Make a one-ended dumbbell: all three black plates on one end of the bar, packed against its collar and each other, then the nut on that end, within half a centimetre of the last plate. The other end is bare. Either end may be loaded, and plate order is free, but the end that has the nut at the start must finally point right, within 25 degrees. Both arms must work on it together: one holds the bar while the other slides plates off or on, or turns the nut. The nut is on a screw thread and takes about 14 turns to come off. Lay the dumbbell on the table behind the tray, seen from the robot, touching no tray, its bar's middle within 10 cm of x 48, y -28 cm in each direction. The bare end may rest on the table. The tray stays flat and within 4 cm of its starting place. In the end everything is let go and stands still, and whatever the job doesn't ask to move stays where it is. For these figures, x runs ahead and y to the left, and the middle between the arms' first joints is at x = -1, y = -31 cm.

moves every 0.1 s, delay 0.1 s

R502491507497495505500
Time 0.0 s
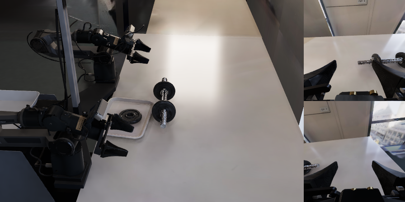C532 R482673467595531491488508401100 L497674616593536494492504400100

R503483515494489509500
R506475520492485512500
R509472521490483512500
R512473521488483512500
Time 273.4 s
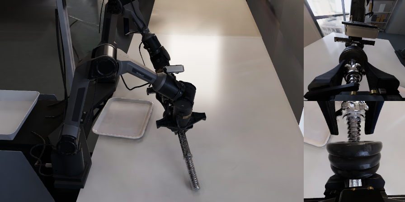C532 R523693505500589545599492515022 L520677518516539409402500482049

R506494501502503498490 L516527515
R505495502502502499490 L514541521
R503494502 L510532517
R502494502 L497519510501497501500
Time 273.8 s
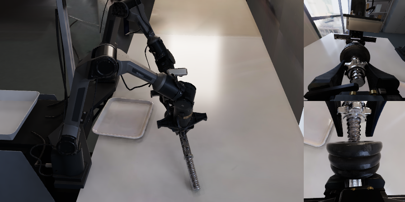C532 R524693505502589545599491513022 L522685521513539409401500485049

R502494502 L485508505500496501500
R502494502 L484484494500496501500
R502494502 L488460484
R503495502 L506463487
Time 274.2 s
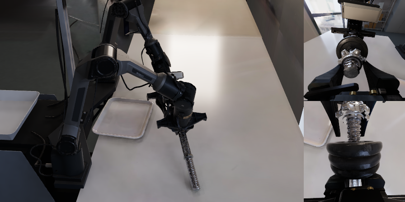C532 R523693505500589545598492516022 L519684521518541411402498480049

R506495502501504499490 L519474492
R507495501501504498490 L519505505
R506494502501503498490 L516527516
R504495502 L514541522
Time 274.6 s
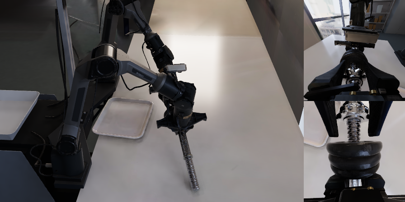C532 R524693505502589545599492513022 L522679518515538409401499483049

R503494502 L510531517
R502494502 L497518510500497501500
R502494503 L485508504500496501500
R502494503 L484484494500497501500
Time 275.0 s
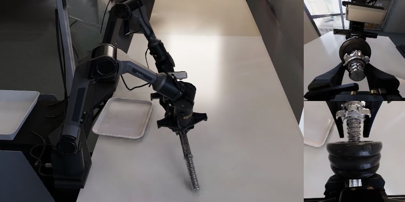C532 R524693505502589545599491513022 L521687521515539409401498483049

R502494503 L487460484
R503494502 L505463487
R505495502502503499490 L518474492
R506495501502504498490 L518504505
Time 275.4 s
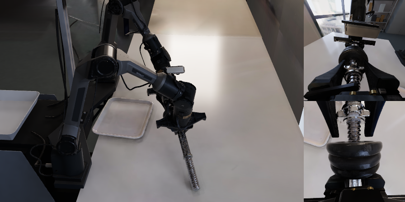C532 R523693505500589545599492515022 L520677517516539409402499482049

R506494501501503498490 L516527515
R504495502 L514541521
R503495502 L510531517
R502494502 L497518510500496501500
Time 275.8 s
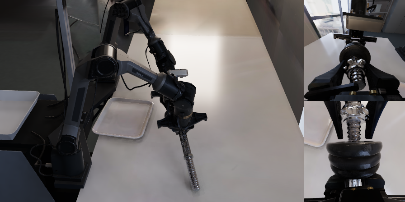C532 R524693505502589545599491513022 L523684519513539409401499485049

R502494502 L488508505500496501500
R502494502 L487504503500496501500
R501494502 L496483496
R502494502 L505466491
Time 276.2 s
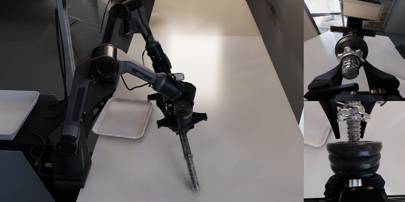C532 R524693505502589545599491514022 L519687521516540410402498482049

R503494502 L506469492
R504495502 L503479494
R504495502 L501494499
R504494502 L501499502
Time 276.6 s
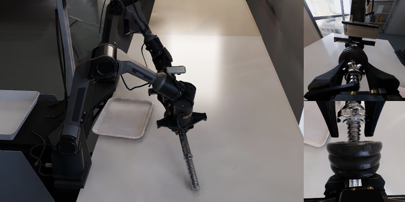C532 R523693505501589545599492514022 L521679518516538409402498481049

R504494502 L501500502
R504494502 L502500502
R504494502 L501500501
R504494502
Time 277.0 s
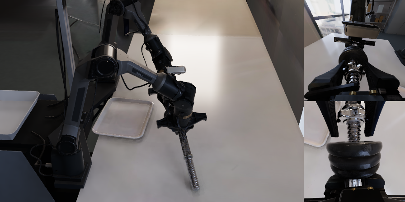C532 R523693505501589545599492514022 L521679518517539409402498481049

R504494502
R504495502
R504494502
R504494502 L506496500
R504494502 L511492498
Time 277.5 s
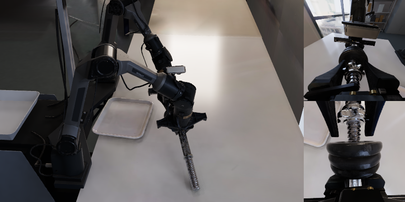C532 R523693505501589545599492514022 L521679518517539410402498481049

R504495502 L512506504
R504494502 L512523512
R504494502 L512537518
R503495502 L508531515
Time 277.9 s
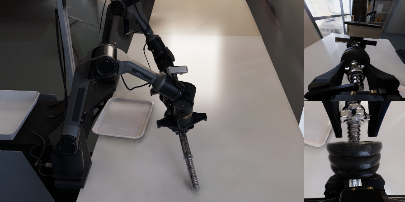C532 R524693505502589545599492513022 L523682519515539409401499483049

R502494502 L495519508
R502494502 L483509502
R502494502 L482484491
R501494502 L485460481
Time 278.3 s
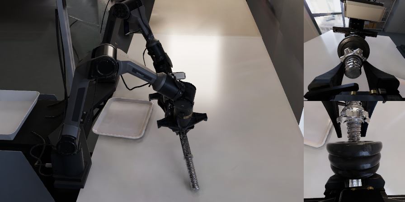C532 R524693505502589545599491513022 L520687521517541410402498481049

R502494502 L503463485
R505495502502503499490 L516473489497503498500
R506495501502503499490 L516504501498503499500
R505495501502503498490 L513527512
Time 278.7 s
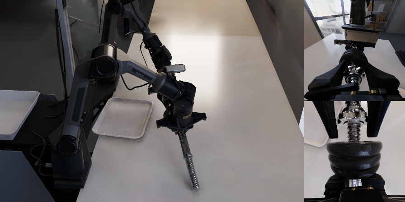C532 R523693505501589545599492514022 L522677517517539409402500482049

R504495502 L511541518
R503495502 L509532515
R502495502 L495518508
R501495502 L483507502
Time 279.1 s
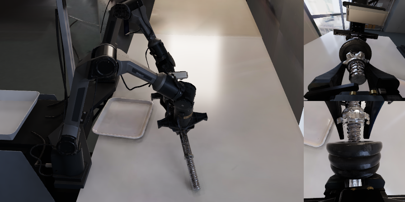C532 R524693505503589545599491513022 L523687521515540410401499483049

R501495502 L481483491
R500495502 L485459481
R501495502 L503463485
R504495501 L515472489497503498500
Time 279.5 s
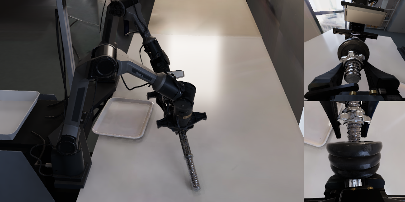C532 R523693505501589546598491515022 L520680518519541411403497478049

R505495501501503499490 L515502502498503499500
R505495501 L513526512
R504495502 L511541518
R503495502 L508533515
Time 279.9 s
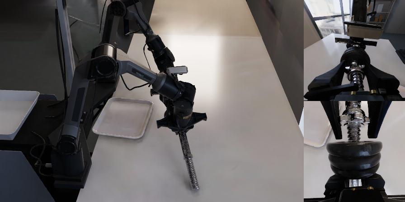C532 R524693505502589545599491512022 L523682519515539409401499484049

R503495502 L496520508
R502494502 L484508502
R502494502 L482483491
R502495502 L485460481
